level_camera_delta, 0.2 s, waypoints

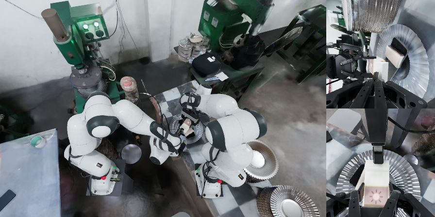R 185 1157 513, -24 91 -33, -80 0 59, 55. L 144 1139 463, 52 46 72, -27 89 -37, 0. Camera 1245, 1 87 49, 100 -1 0

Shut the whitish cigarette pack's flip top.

R500501499500499499460 L507504499502502499501
